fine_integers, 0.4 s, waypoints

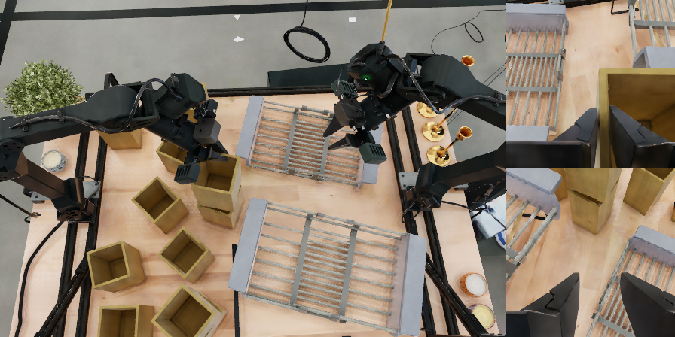R 51 -171 317, -16 61 -77, 97 24 -1, 26. L 37 56 285, -17 -68 -71, -97 24 1, 6. Camera -288 1 1034, 36 -1 -93, -4 -100 0
5071,-17077,31690,-15720,-19961,-5496,2642,3733,5589,28507,15187,-19323,6151,635

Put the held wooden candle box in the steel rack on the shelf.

5092,-17101,31707,-15734,-19947,-5503,2560,8575,-1420,29987,17839,-17704,7335,0
